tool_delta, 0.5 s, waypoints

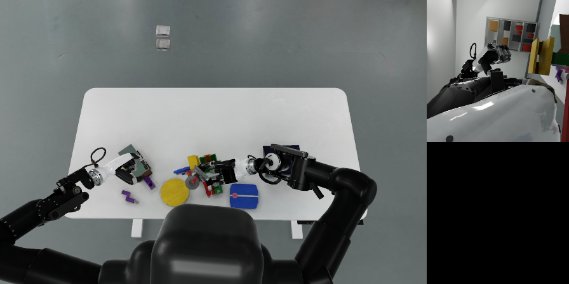R -58 998 340, -98 -10 14, -8 99 12, 15, tips -19 119 200, -20 161 220, -32 110 174, -53 115 167, -72 125 156. L -246 990 318, 89 43 -15, 7 20 98, 24, tips 30 116 190, 33 176 200, 39 126 149, 60 131 142, 82 135 135. Camera 1221, -2 92 40, 100 2 0

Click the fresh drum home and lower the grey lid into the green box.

R499500500501500500485t500499500i500499500m500500500r500500500 L476486513508502503515t500498500i500503500
